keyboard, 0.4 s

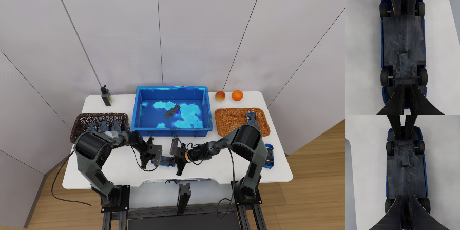R -1 966 347, -63 77 10, 17 1 99, 6. L -96 964 361, 34 94 -7, -17 -1 -98, 6. Camera 1018, 0 84 55, 100 0 0

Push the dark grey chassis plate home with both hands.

L> a1 f1 x1
